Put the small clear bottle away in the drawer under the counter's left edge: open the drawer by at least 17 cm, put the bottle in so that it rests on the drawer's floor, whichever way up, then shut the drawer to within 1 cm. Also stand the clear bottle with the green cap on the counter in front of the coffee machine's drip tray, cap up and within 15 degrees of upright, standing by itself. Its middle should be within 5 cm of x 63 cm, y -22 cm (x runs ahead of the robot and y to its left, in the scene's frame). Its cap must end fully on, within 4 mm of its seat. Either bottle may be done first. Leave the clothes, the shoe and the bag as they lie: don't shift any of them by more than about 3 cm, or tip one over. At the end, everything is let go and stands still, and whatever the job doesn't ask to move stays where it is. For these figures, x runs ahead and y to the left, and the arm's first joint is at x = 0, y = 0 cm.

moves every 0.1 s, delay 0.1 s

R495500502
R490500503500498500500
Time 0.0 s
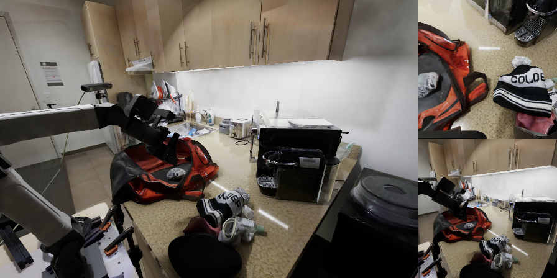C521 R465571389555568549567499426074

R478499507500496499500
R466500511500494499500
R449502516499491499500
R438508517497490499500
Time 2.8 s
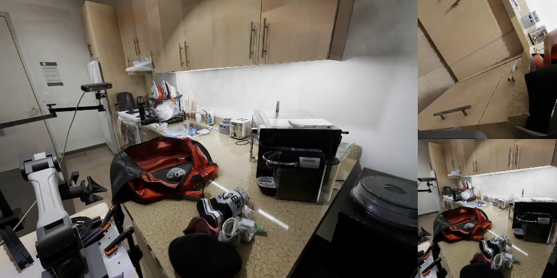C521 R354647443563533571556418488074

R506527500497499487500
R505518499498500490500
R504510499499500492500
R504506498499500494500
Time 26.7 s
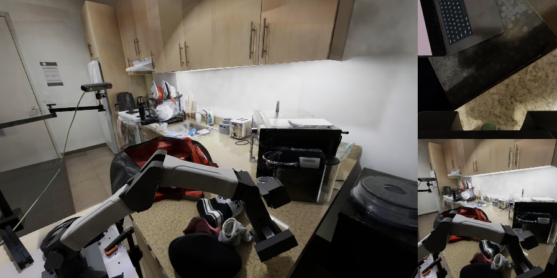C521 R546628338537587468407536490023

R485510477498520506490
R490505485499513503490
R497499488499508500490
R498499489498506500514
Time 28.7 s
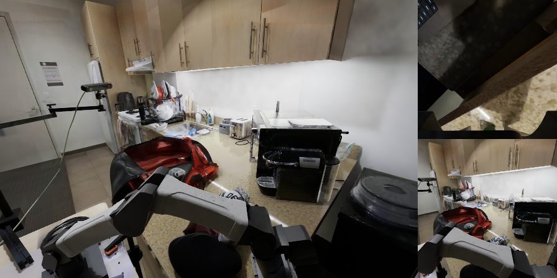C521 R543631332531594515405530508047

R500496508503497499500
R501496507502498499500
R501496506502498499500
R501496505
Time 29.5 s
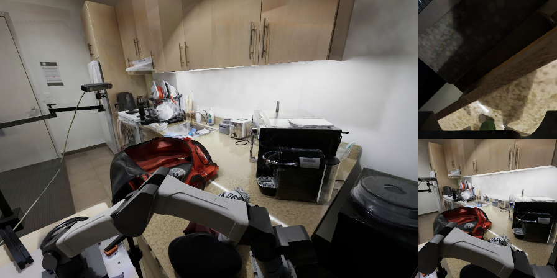C521 R543631335531593520405530507047

R502497499
R502497499
R502498499
hold
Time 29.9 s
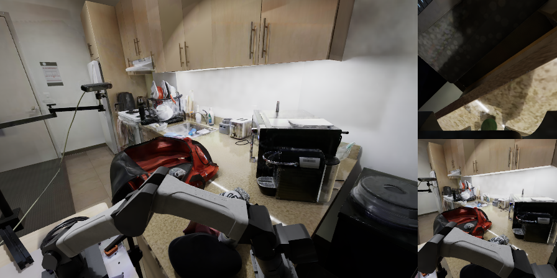C521 R543630335531593520405530507047

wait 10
R500501500
R500500502
R500500504
R500500506
R500501507
R500501506
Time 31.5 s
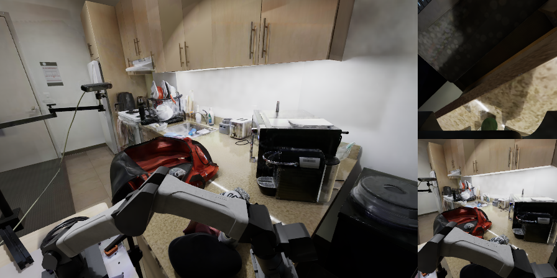C521 R543630336531593520405530506047

R500501503
hold
hold
hold
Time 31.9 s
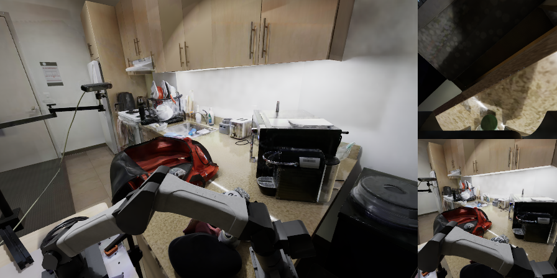C521 R543630337531593520405530506047

R500503500499501500491
R500504499499501500491
R501506500
R501507500
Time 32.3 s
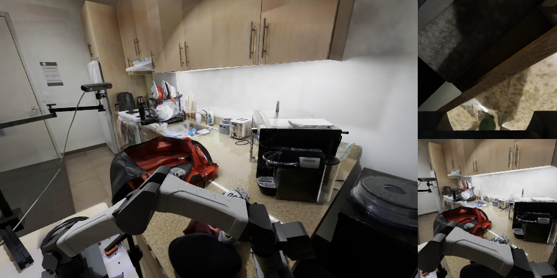C521 R543631337530593519405530506037

R501507500
R501508500
R502507501500500499474
R502507500500500499474
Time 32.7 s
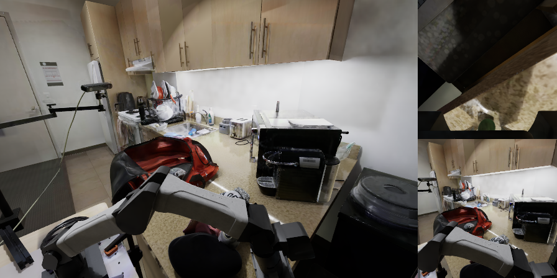C521 R543632337530593519405530507032

R502506500500500499486
R501506501500500499490
R501506501500500499490
R501506501500500499490
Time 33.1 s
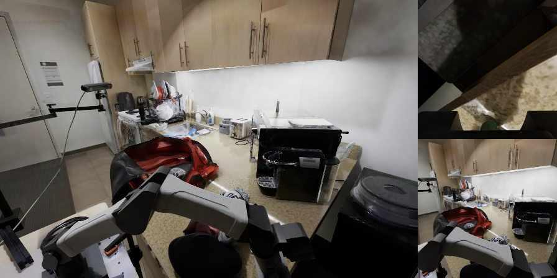C521 R543632337531593519405530507023

R501505500
R501503500
R499496500
R498489501
R498477501497496496490
R498464502495492493490
R501452505490485485490
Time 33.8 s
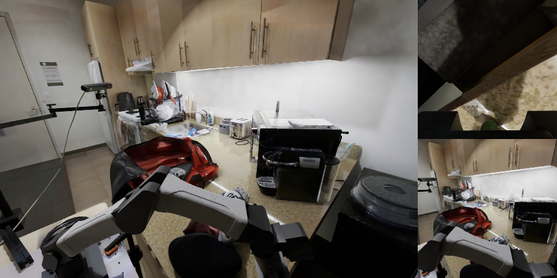C521 R543632337531593519405530506023

R505440508486479478490
R513435512483473470490
R522433513482469465490
R526440514481467462490
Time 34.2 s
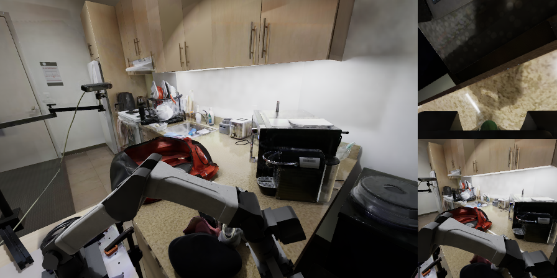C521 R541624339539591515410542484023

R526447514480467462490
R525452515479467463490
R525450517479466462490
R526447521479466461490
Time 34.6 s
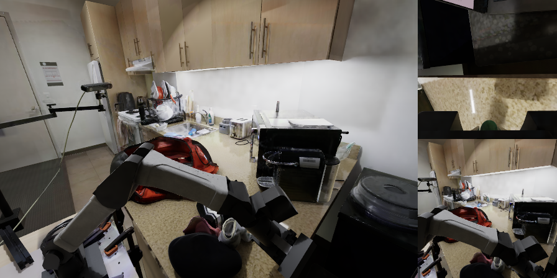C521 R547617343559579516435558451023

R525442523480465460490
R524442531480464459490
R522444538480464459490
R519449547480464459490
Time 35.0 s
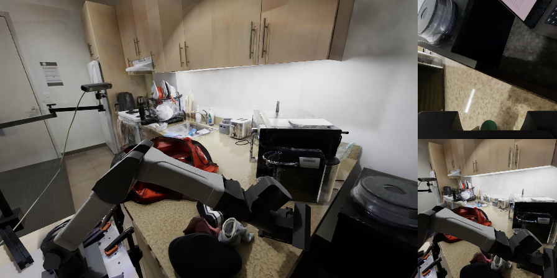C521 R552612349573564525473560425023

R516453554481464460490
R515455558481464460490
R515459558481465460490
R514467556481467462490
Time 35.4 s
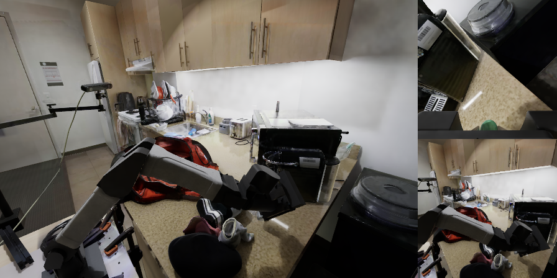C521 R557605366579545542519547414023

R514476554481468464490
R511485551483472468490
R508487549485475471490
R504488543489480475490
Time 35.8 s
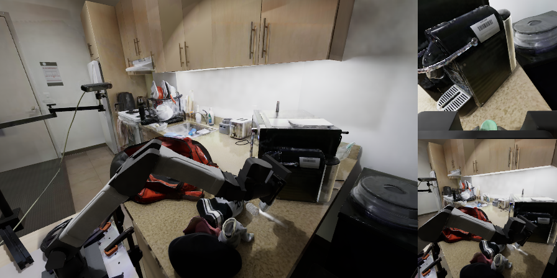C521 R559604382574533559554523419023

R503487539492484478490
R503485528495488482490
R505483520496492485490
R507481511498495488490
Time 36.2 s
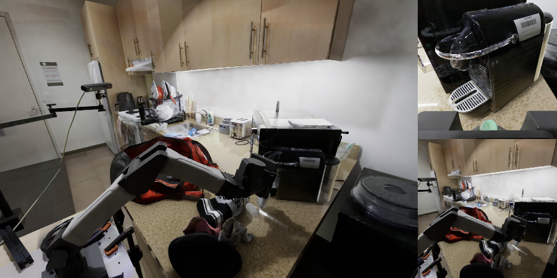C521 R558607394568529567568509427023

R508479505499497490490
R508479503500497491490
R507480503501497492490
R507480503501497492490
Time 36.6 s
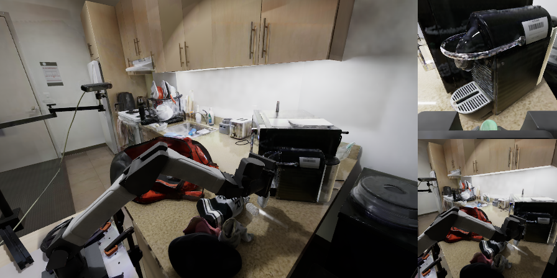C521 R558607395568528568569506428023

R506481503501498493490
R505483502501498494490
R503488501500499496490
R501494500
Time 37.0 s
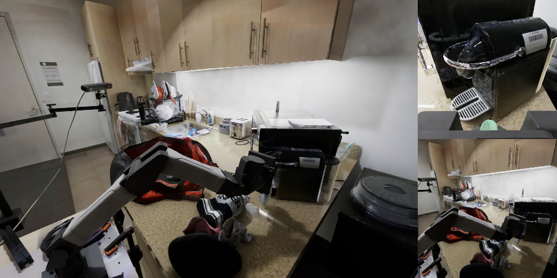C521 R559604396568524569571503429023

R500498500
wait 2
R500501499
R500503500
R501508501
R502514502
R503519502
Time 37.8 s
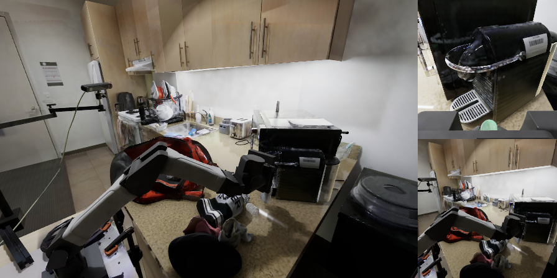C521 R560603396568523569571501430023

R503524503
R502524502
R502520502
R501513502
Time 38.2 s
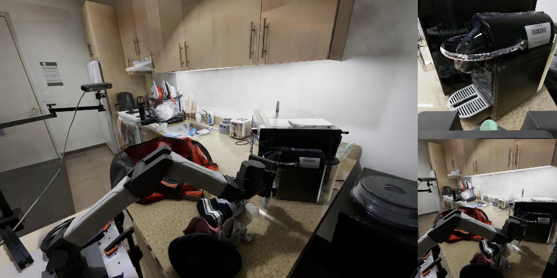C521 R560609396568524569571502430023

R501509502
R500507502
R500508502
R499507502500500501532
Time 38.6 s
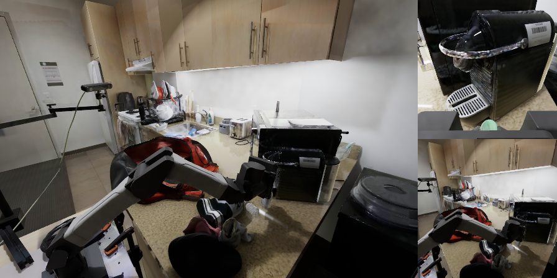C521 R561609397568522570571501430023

R499507501500500501532
R499506501500500501524
R498506501
R498501501500500501500
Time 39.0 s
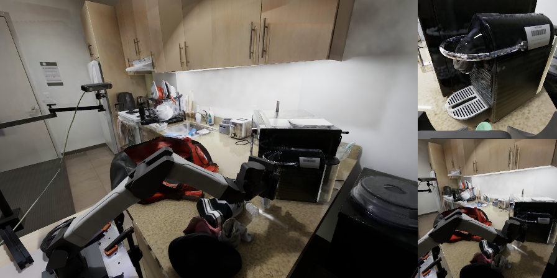C521 R561609397569521570571500430054

R498495501
R498484500502501502500
R497474500504502502500
R495469497506505509500
R493464494509508515500
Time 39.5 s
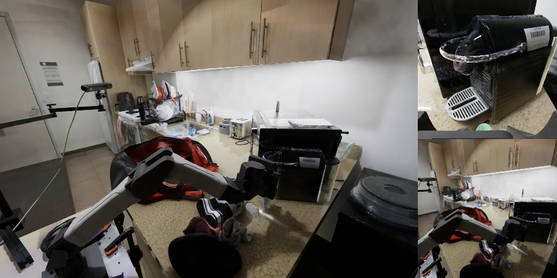C521 R561608397569521570571502430054

R490464490512512524500
R488467486514516531500
R483477484515519538500
R480488481516521542500
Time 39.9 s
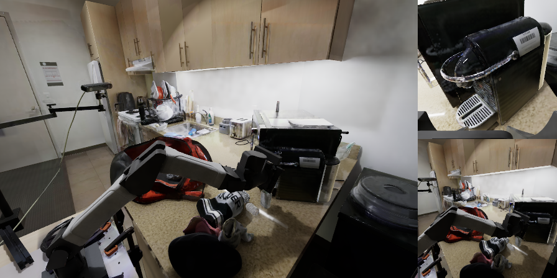C521 R559599397569526567563522426054

R476500477515524545500
R474507474514525546500
R472508474513527547500
R471505475513527546500
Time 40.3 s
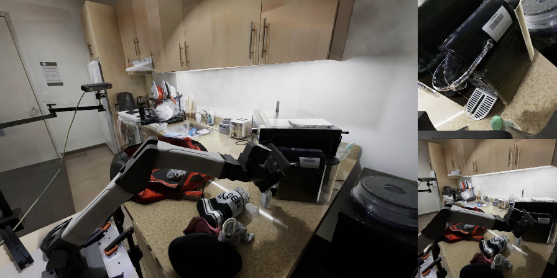C521 R555598393568544559535551421054

R471502476512528544500
R470503476511528542500
R468508476509528541500
R467514476507527540500
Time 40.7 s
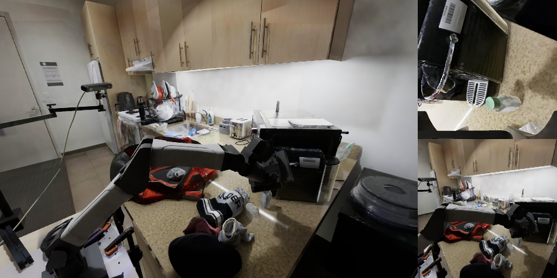C521 R549597388562561550495566425054

R467515476505527538500
R468515477504527537500
R470515478503526534500
R472517479502524532500
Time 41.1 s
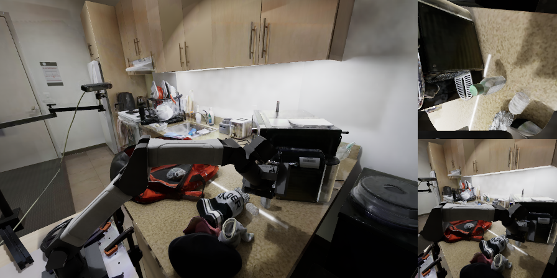C521 R542597384551575542459564435054

R477520482501519527500
R481521484500515523500
R485521487499511517500
R488520489498508513500
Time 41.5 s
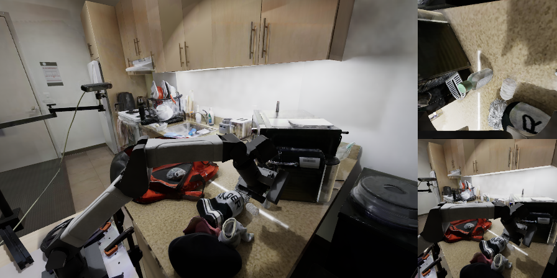C521 R537597381543582538440557445054

R490518491498506510500
R491518491498505509500
R492517491497504509500
R492517491497504508500
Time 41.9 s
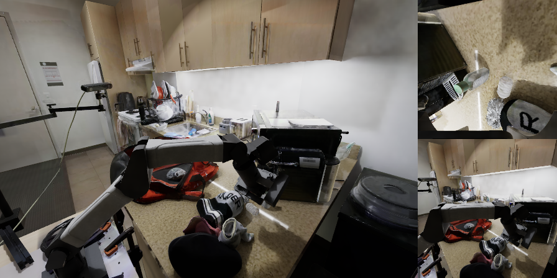C521 R537598381541583537436556447054

R493516492498503507500
R496512494498503505500
R497508497499502503500
R499504499
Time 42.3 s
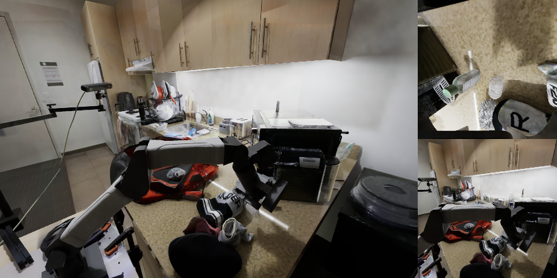C521 R535601378537586534431550448054

R500502501
R501499502
R502497502
R502497502
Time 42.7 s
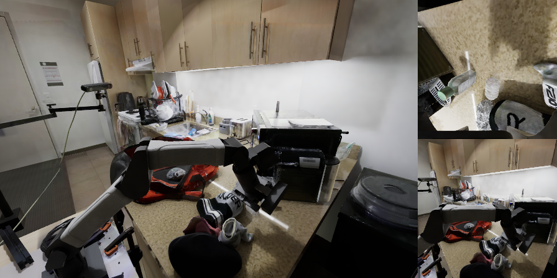C521 R534602378536587534430549448054

R502497502
R502497502
R502497501
R501497501
R501497501
R500498501
R500498501
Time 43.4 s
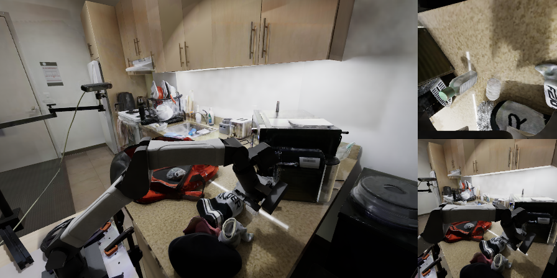C521 R535602378537587534430550448054

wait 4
R500502502
R502506502
R505517505501498499500
R508528507
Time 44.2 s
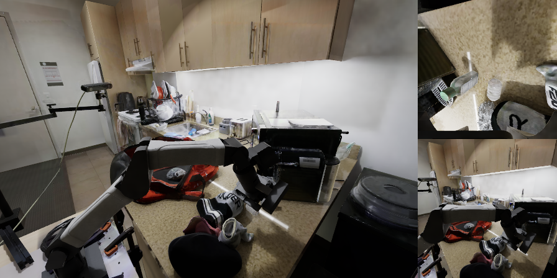C521 R535602378538586534431550448054

R510540510501497500500
R513548513502496499500
R512550516502496500500
R511548517502496500500
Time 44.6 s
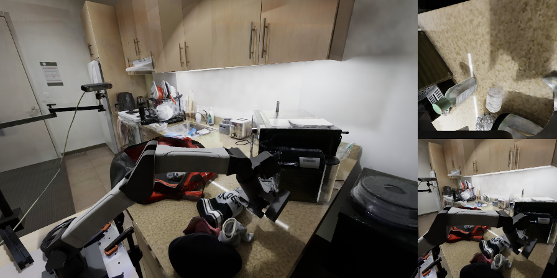C521 R539611379538586535432552448054

R510539518502496499500
R511530517502497498500
R512521516502497497500
R513514514502498497500
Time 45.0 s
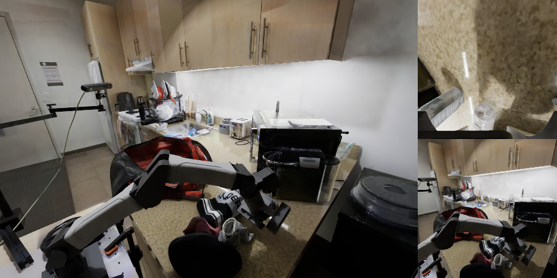C521 R540626382536586535431550447054

R511509513502498497500
R508508511501498498500
R504506510
R503506508
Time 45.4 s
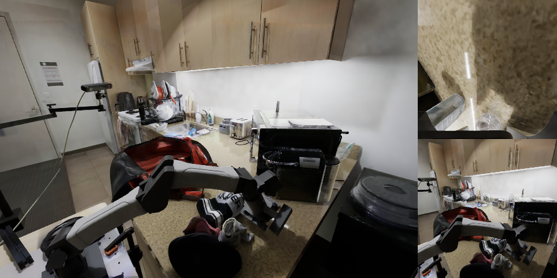C521 R544629385538585536433552447054

R500506507
R499505505
R498505505
R498505505
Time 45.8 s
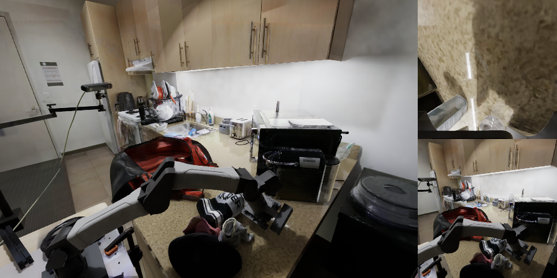C521 R545629385538585536434553447054

R498504505
R498504505
R498503503
R498502502
R498502501
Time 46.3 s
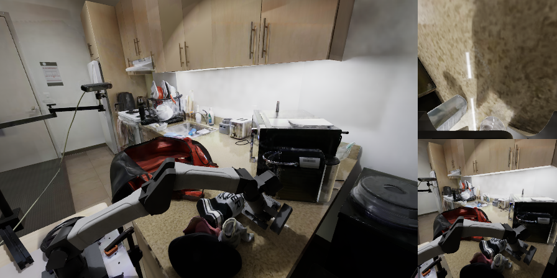C521 R545630386538585537434553446054

R498502501
R498502501
R498502501
R498502501
R498502501
R498502501
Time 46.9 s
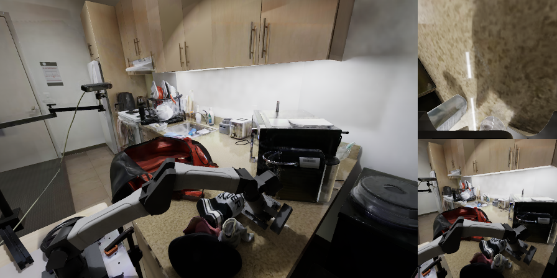C521 R545630386538585537434553446054

R499502500
R499502500
R499501501
R499502501
R499501500
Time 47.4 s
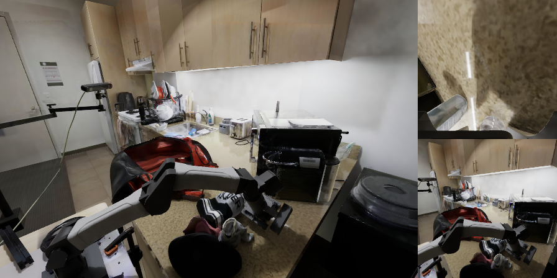C521 R545630386538585537434553446054

R499502500
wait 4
R498503500500500500490
R498505500500500500490
R498507498
R500503495
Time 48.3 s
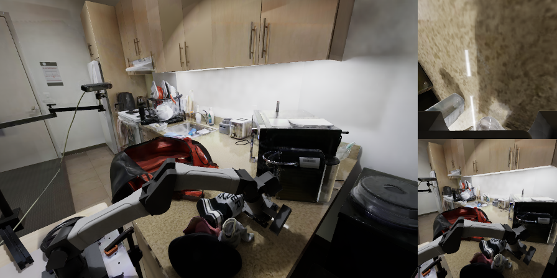C521 R544630387537585538434553446041

R498507493
R498508493
R498508493498502501474
R498508493498502501474
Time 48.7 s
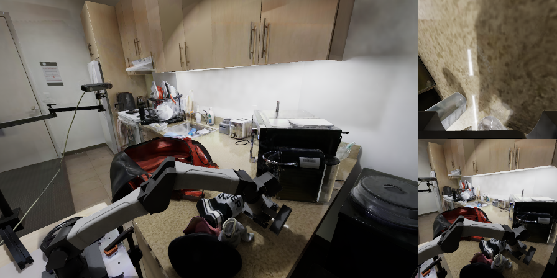C521 R544630387538584540435554447038

R500505494498502500486
R499506493497502501488
R499507493497502501488
R499506493497502500488
R499506493497502500490
R499507493497502500490
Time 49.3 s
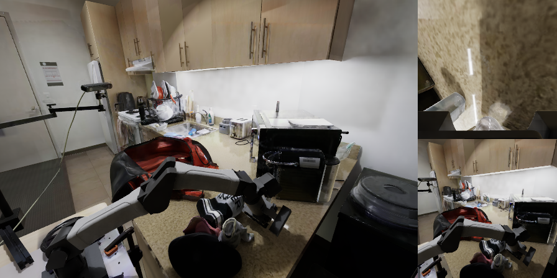C521 R544631387538583540435555447031

R500506493497502501490
R500505492497502501490
R501502491497502501490
R503499489497502501490
R505494485497502500490
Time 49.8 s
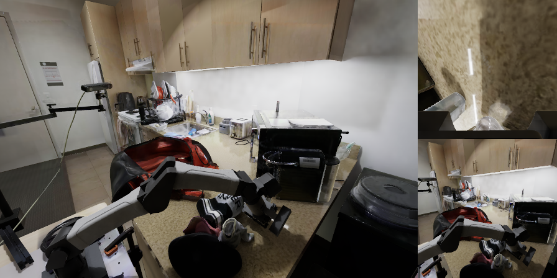C521 R544631387538583540435555447031

R508489480497503499490
R511483474497504496490
R515478471497505493490
R519471465497506489490
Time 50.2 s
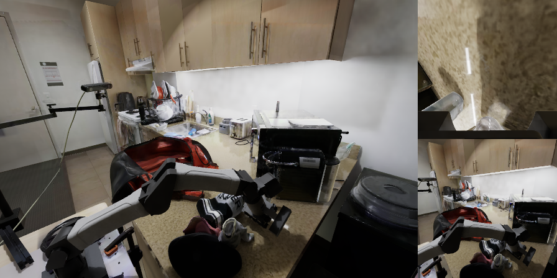C521 R543631387536584540434553447031

R522464459496506487490
R521452455493506485490
R522440455491506482490
R518425461489503481490
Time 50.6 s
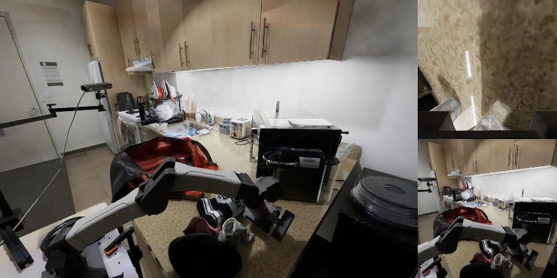C521 R544630380538585538434553447031

R516413469488501479490
R514411473488500480490
R511415474488500481490
R510427477490501484490
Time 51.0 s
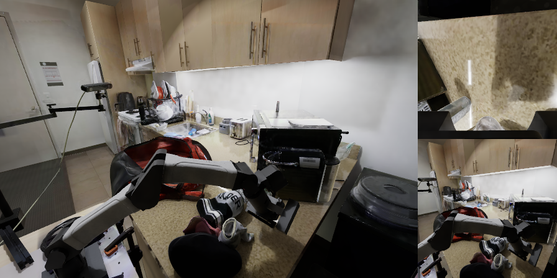C521 R545617374545583532440555442031

R507440479492501487490
R506452481494502489490
R505460483495503491490
R506461485496503491490
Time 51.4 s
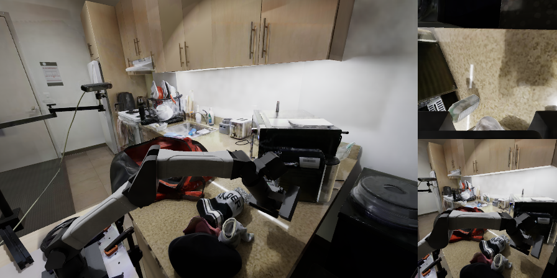C521 R546610372549583528444554437031

R507460486497503491490
R508459486497503490490
R510458486498503489490
R509461488498503490490
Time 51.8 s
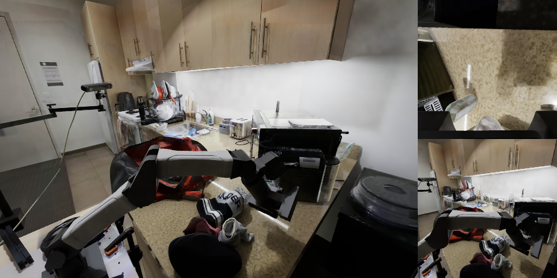C521 R545609371548583527444553436031

R508466490499503491490
R507478493500502494490
R505492496500501497490
R503505500
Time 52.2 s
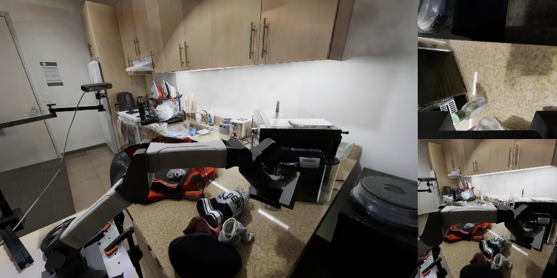C521 R547598369556579524447557437031

R500510502
R499511502
R499511502
R499510502
R499510502
